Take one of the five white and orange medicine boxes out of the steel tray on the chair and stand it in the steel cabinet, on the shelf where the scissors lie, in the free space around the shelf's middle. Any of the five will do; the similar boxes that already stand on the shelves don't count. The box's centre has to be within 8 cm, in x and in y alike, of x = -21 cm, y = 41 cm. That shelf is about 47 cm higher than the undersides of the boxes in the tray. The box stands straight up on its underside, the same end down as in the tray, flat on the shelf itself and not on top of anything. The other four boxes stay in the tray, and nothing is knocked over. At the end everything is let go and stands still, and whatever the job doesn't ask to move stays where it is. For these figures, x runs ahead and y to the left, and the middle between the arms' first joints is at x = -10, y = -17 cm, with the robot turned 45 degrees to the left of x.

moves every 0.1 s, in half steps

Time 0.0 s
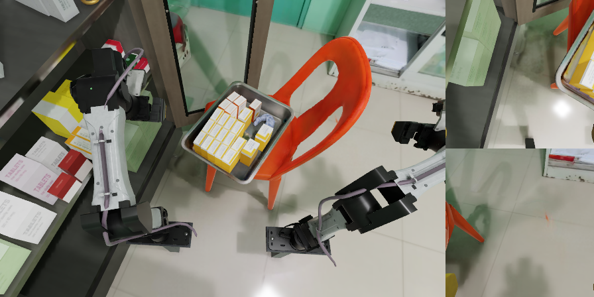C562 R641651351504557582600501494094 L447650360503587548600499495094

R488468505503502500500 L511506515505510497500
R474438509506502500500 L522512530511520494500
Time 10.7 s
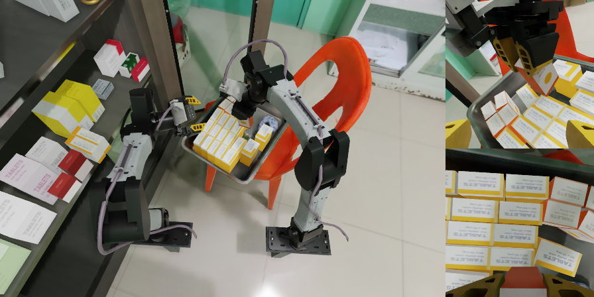C562 R516679381466591525537488592025 L490666370591520537527540413061

R417382452551386523500
R423378449554390526500
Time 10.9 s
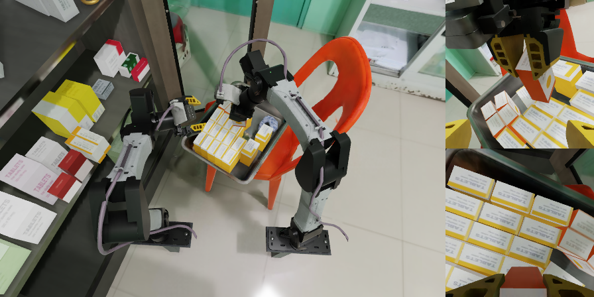C562 R511676377456587519511484598025 L490666370591520537527540413061

R430380453553404527500
R439384458552418529500
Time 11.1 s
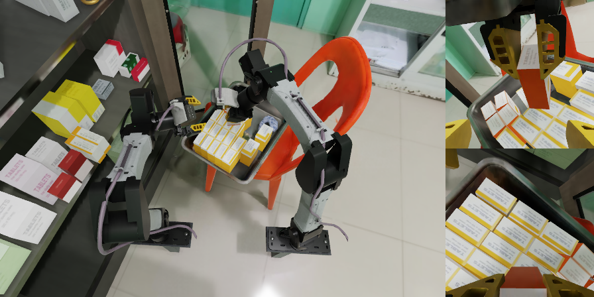C562 R507672373447584514488476596025 L490666370591520537527540413061

R457398473543446524500
R472410486534468519500
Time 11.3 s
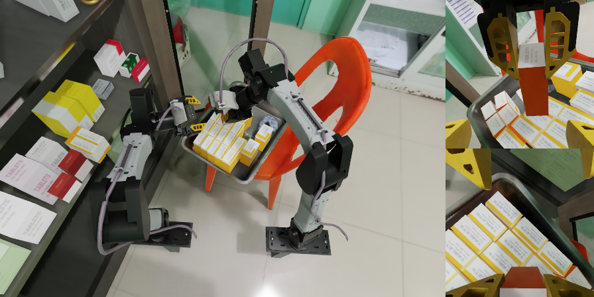C562 R504670371442581511476470593025 L490666370591520537527540413061

R481420494527484515500
R486424498521492513500
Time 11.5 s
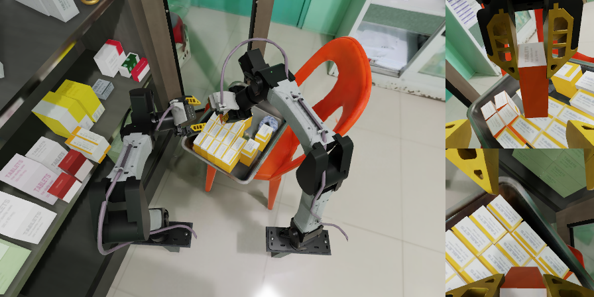C562 R504669371441580510473469591025 L490666370591520537527540413061

R487426499519496511500
R487426502519498511500
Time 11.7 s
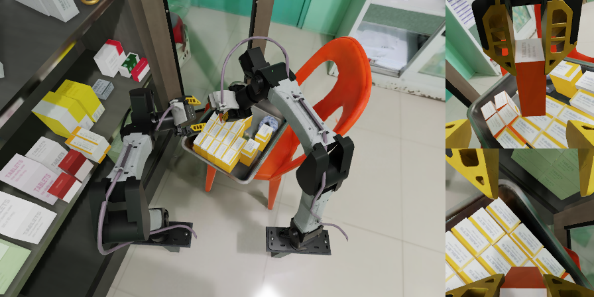C562 R503667371439579511472466590025 L490666370591520537527540413061

R490440502515500510500
R494460500510500506500
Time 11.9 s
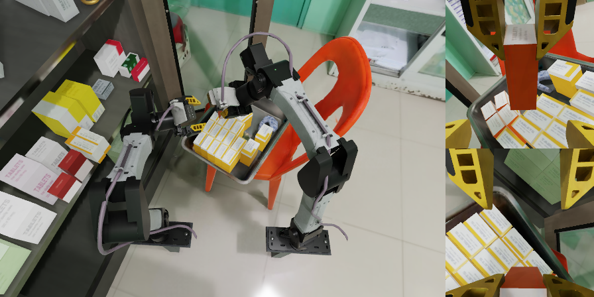C562 R503662371437576515473461588025 L490666370591520537527540413061

R496482502505502504500
R497498503
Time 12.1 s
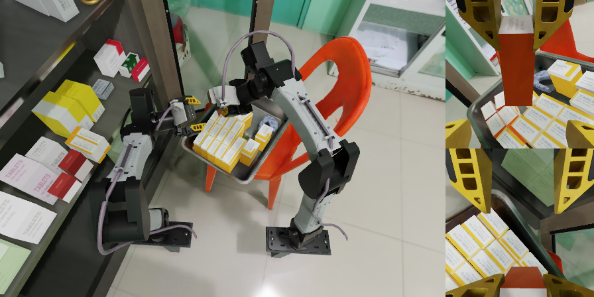C562 R502660371436576516473459587025 L490666370591520537527540413061

R499502504
R500504503
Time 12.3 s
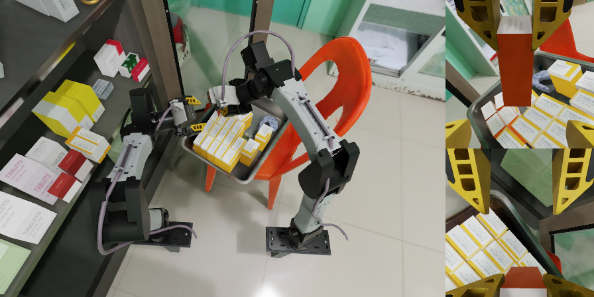C562 R502660371436575516473459587025 L490666370591520537527540413061

R500504503
R500504503
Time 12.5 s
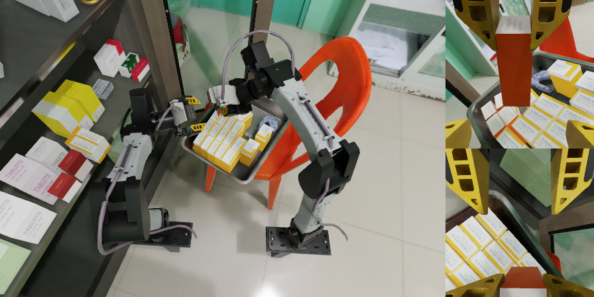C562 R502660371436575516474459587025 L490666370591520537527540413061

R502506501
R502506501
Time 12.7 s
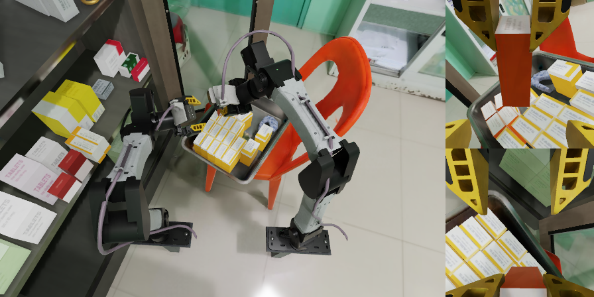C562 R502660371436575516474459588025 L490666370591520537527540413061

R502506501
R501506498
R501506498
R501506498 L516504509
